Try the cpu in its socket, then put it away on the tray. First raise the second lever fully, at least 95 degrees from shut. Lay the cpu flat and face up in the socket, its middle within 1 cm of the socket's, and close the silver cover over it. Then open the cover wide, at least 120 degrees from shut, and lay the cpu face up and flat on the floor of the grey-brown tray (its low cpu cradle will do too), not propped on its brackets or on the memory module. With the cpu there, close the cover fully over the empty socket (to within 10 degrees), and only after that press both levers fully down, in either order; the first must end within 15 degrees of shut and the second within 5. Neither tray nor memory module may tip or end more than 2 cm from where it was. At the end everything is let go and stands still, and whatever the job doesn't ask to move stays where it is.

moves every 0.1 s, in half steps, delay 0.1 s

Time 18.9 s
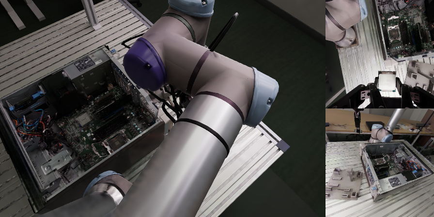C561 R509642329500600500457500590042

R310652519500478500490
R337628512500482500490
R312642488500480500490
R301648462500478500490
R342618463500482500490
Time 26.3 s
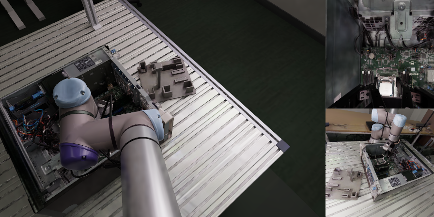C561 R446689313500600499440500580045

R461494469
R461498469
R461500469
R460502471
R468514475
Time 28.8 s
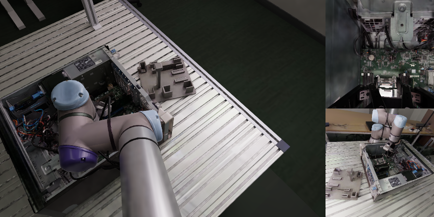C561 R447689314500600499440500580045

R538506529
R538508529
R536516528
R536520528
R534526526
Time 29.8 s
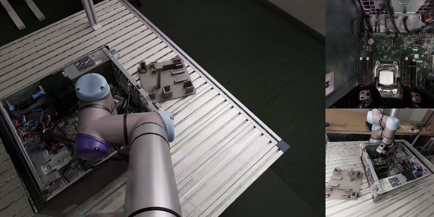C561 R457694321500600499440500580045

R512528509
R511528507
R509526506
R507524506
R505522504
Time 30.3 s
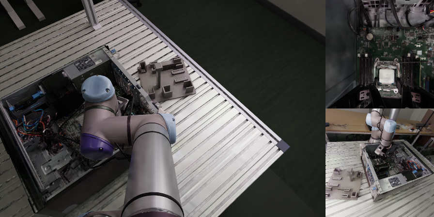C561 R459698322500600499440500580045

R503518503
R503518503
R501516502
R501514502
R502514501
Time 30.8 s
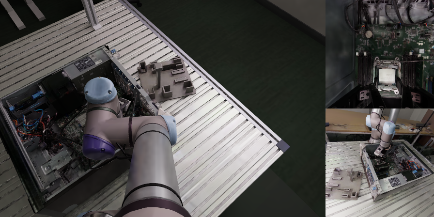C561 R459700323500600499440500580045

R502512501
R502512501
R500510500
R500508500
R501506502500500500521
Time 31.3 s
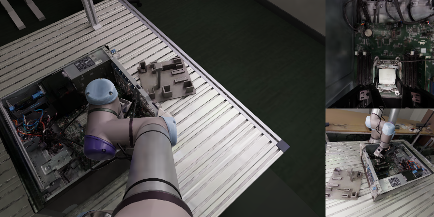C561 R459702323500600499440500580045

R503504503500500500521
R505504504500500500521
R505502504502500501521
R505504504502500501514
R503506503
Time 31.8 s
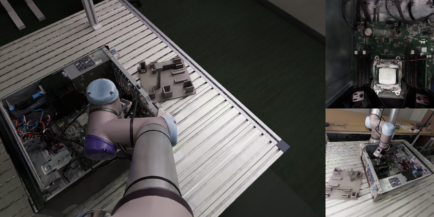C561 R460702323500600499440500580066

R503508503
R501508502
R501510502
R502508501
R502506501
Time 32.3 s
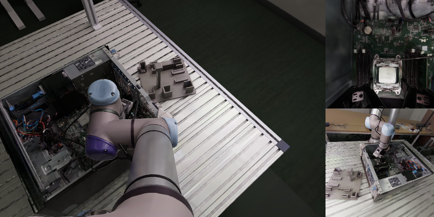C561 R461703324500600500440500580066

R500504500
hold
hold
R500502500500498500480
R500502500500498500480
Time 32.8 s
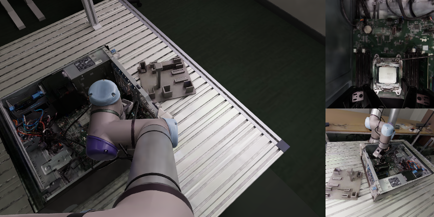C561 R461704324500600500440500580066

R500502500500500500480
hold
R499488498498500499487
R499476498498500499487
R495466495498500499487
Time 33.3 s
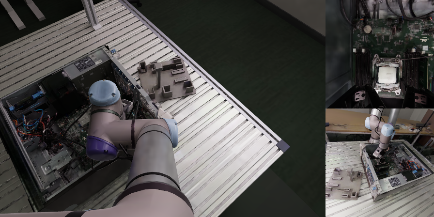C561 R461704324500600500439500579060

R494458492
R489456489
R485454488
R481456485
R478458482
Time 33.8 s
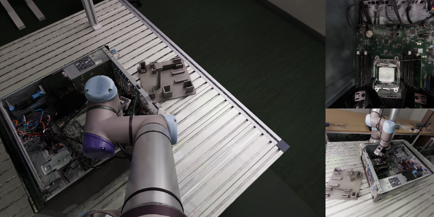C561 R459697323500600500439500579059

R478464482
R480470482
R483478485
R487484486
R491488489
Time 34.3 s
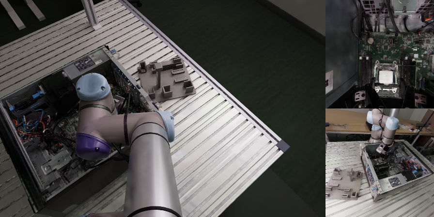C561 R456693321500600500439500579059

R494492492
R495494495501500498514
R497496495500500500508
R508502502500500500508
R516508511500500500507
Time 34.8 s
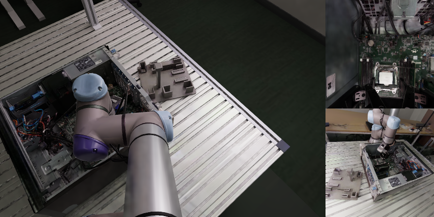C561 R455692320500600500439500579059

R524514517500500500507
R531520523
R534522528
R535524530
R531520525
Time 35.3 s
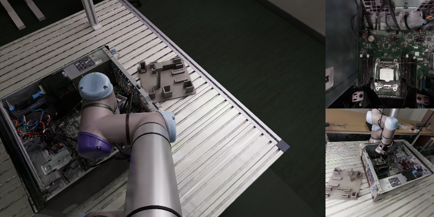C561 R459695322500600500439500579066

R523516521
R517512515
R510508509
R507506506
R503504503500500500480
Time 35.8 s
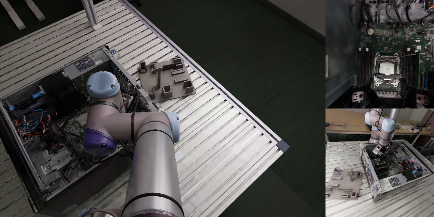C561 R462696325500600500439500579066

R499502502500500500480
R493492496500500500480
R486484490
R479476486500500500487
R474470482
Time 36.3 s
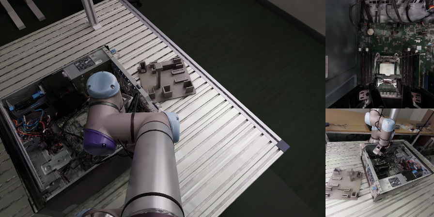C561 R461696324500600500439500579046

R470468480
R470468480
R467472477
R466476474
R466480474
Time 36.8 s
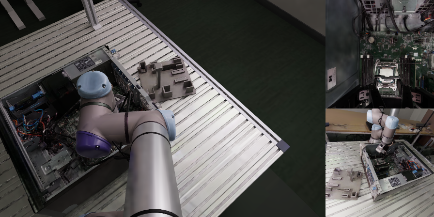C561 R457692321500600499439500579046

R464486472
R462492471
R462496471
R462502471
R462510471
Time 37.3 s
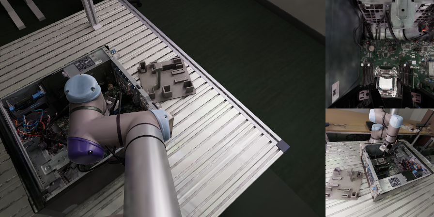C561 R451690317500600500439500579046

R464514472
R472514480
R479512486
R484510489
R488508492
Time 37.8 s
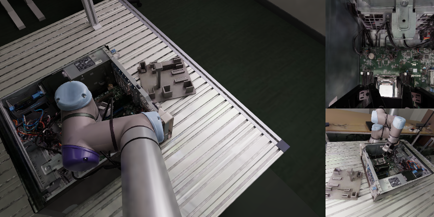C561 R447692313500600499439501579046

R491506495
R495506496
R507504506502502501506
R517504513502502501506
R524502519500500500506
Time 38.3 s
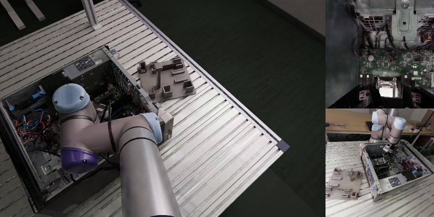C561 R446693312500600499439500579046

R529502522500500500506
R529502524
R527502522
R522500518
R520500518
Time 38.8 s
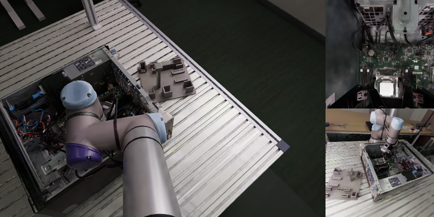C561 R450693315500600499439501579052

R518502517
R518502517
R516502517
R514504516
R513504514
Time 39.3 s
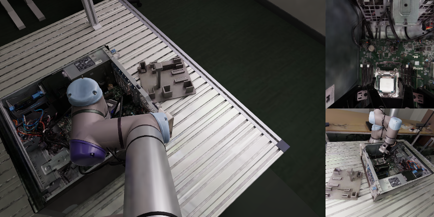C561 R452694317500600499439501579052

R513502514
R511502511
R511502511
R509502511
R510502509
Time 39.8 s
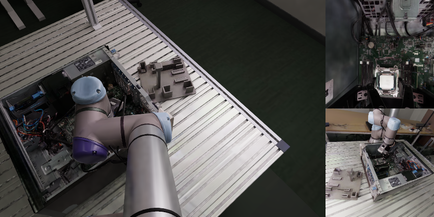C561 R454694319500600499439501579052

R508502508
R508502508
R506502508
R506502508
R506502508
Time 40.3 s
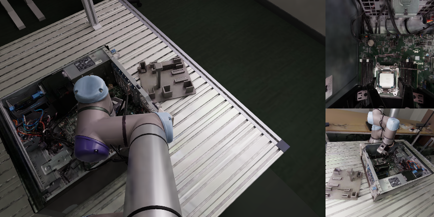C561 R456694320500600499439501579052

R507502506
R507502506
R506502508
R507502506
R507502506
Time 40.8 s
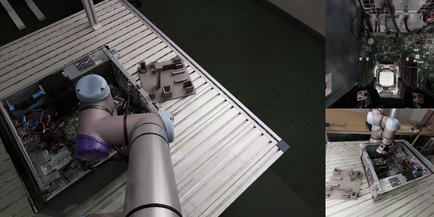C561 R456695320500600499439501579052

R505502505
R503500503
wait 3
R501504502
R499508502
R499518502
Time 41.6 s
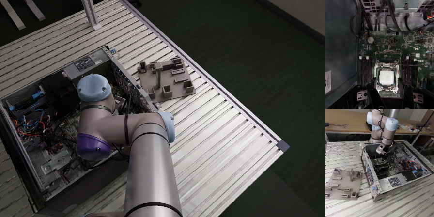C561 R457695321500600499439500579052

R500528500
R500532500
R500534500
R500534500
R500530500
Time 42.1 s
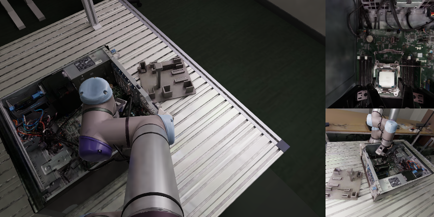C561 R457699321500600500439500579052

R500524500
R500520500
R500514500
R500510500
R500508500
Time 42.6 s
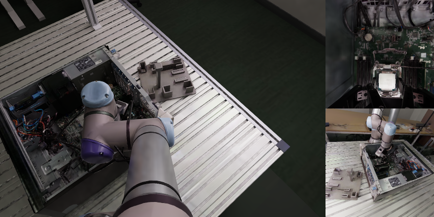C561 R457702321500600500439500579052

R500506500
R500504500500500500478
R500502500500500500478
R500502500500500500478
hold
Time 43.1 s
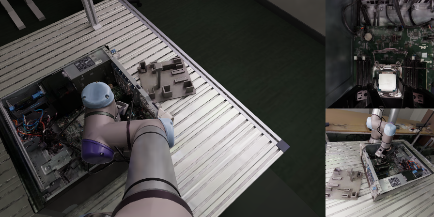C561 R457703321500600500439500579049

R500500500500500500485
R499494498500500500488
R499482498500500500488
R499470498500500500488
R499460498
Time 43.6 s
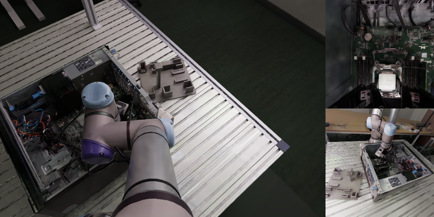C561 R457702321500600500439500579042

R498454499
R500462500
R500472500
R500484500
R500490500
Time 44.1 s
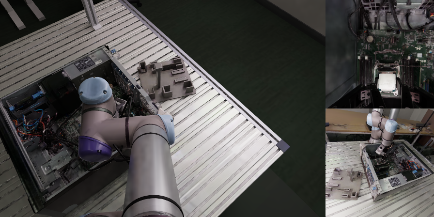C561 R457697321500600500439500579042

R500494500
hold
hold
hold
R499492510500496500490
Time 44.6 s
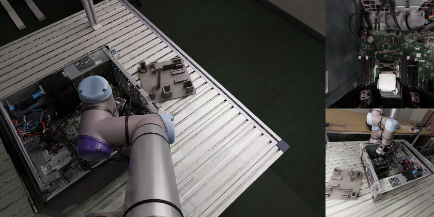C561 R457696321500600500439500579042

R503466536500486500490
R507428572500472500490
R513382611500454500490
R520338638500440500490
R525304652500430500490
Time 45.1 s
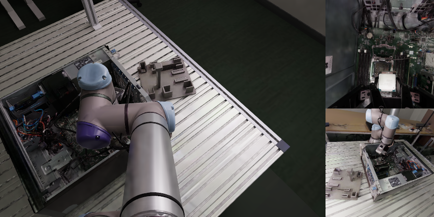C561 R458688329500600500432500573042

R522340618500442500490
R526330611500440500490
R528332595500442500490
R527336584500446500490
R524364565500456500490
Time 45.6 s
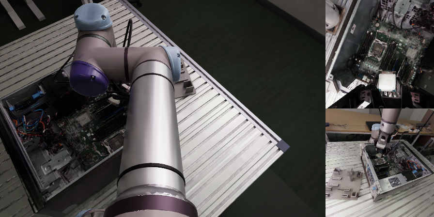C561 R462660349500600500411500545042

R517406544500470500490
R510444525500482500490
R507472514500490500490
R502488507
R501498502
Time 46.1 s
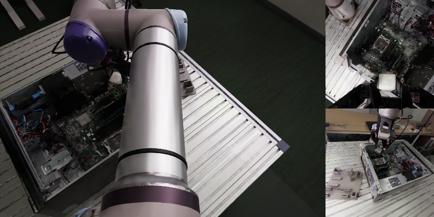C561 R464648354500600500406500533042

R501500502
hold
hold
R502504507500498500490
R507510527500490500490
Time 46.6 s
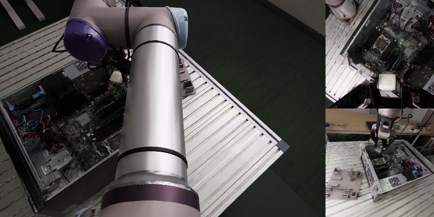C561 R464648354500600500405500532042

R518520555500480500490
R529530591501466498490
R544544622501454498490
R556558646501444498490
R566572661502438501490
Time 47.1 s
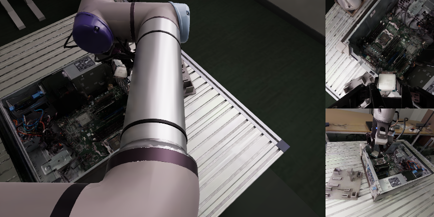C561 R468652365500600499402500517042

R573582667502436501490
R576588662502436501490
R574588647502442501490
R566580624500450500490
R551564593500462500490
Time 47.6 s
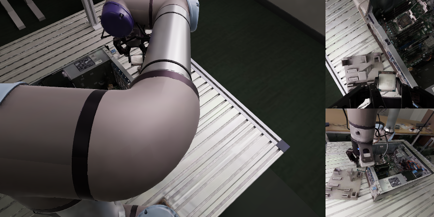C561 R477663387500600499401500488042

R533542561500474500490
R519526536502486501490
R509512519502492501490
R506506510
R502502507
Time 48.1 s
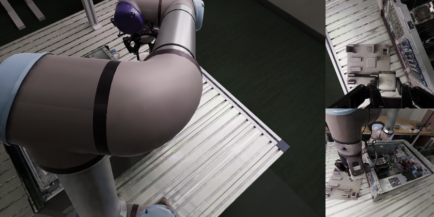C561 R483669396500600499403500475042

R501500504
hold
hold
hold
hold
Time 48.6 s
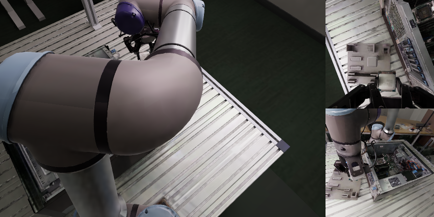C561 R483670397500600500403500474042

hold
R498506506
R497514512500502500490
R497524512
R495536509
R496542505
R498548501
R498552499
R498552499
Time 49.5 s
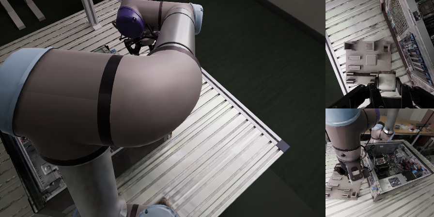C561 R483674398500600500403500475042

R498552499
R499544498
R499544498
R499546498
R499548498
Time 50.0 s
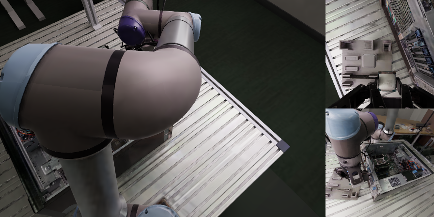C561 R483681398500600500403500475042

R499550498
R499552498
R499552498
R499552498
R499552498
